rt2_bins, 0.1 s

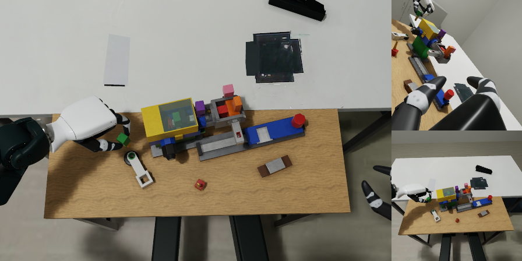R 334 -298 230, 56 83 -5, 67 -42 61, 28, tips 8 72 188, 24 120 186, 7 87 132, -14 98 127, -34 112 121. L 416 197 162, -22 -61 -76, 89 -45 11, 18, tips 11 104 180, 1 132 194, 15 94 146, 37 102 140, 57 114 131. Camera 180 39 1017, 29 0 -96, 1 -100 0

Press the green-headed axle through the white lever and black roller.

0 128 128 127 127 129 128 166 128 128 128 128 128 128 128 128 128 128 128 128 128 128 128 128 129 119 134 124 130 255 128 128 128 128 128 128 128 128 128 128 128 128 128 128 128
